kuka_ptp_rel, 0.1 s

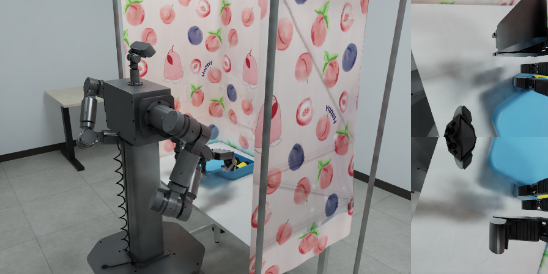R joints -122 87 -156 145 114 53 24, 318 -179 106, -7 14 -99, -96 26 10, 120, tips -60 -28 152, -94 -157 147, -78 -189 143, -6 -90 63. L joints 112 116 102 97 -35 -9 -109, 307 79 100, -17 -13 -98, 97 17 -19, 119, tips -62 50 146, -86 177 130, -70 213 122, -11 105 32. Camera -674 -1444 874, 55 76 -34, 81 -59 0

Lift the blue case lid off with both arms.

R: PTP_REL {A1 -4.30, A2 1.85, A3 0.43, A4 0.95, A5 -1.03, A6 -3.41, A7 -2.87}
R: GRIP(124.0)
L: PTP_REL {A1 1.19, A2 -0.80, A3 1.26, A4 0.12, A5 -0.14, A6 1.41, A7 -0.26}
L: GRIP(124.0)
